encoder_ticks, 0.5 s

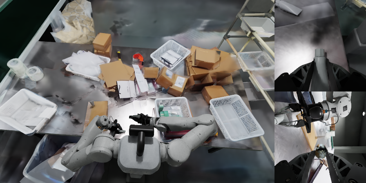R joints -4 -39 -42 -120 -22 0 -22, 305 71 177, 23 94 -24, 19 20 96, 25. L joints 112 -42 -84 -115 9 12 -71, 235 152 17, 0 -59 -81, -100 1 0, 26. Camera -164 21 1305, 54 2 -84, 7 -100 2
2000,1608,1566,682,1801,2053,1797,25,3317,1571,1090,738,2149,2190,1243,26

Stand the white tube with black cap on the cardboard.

2000,1608,1566,682,1801,2053,1797,0,3321,1617,1011,658,2085,2151,1265,0
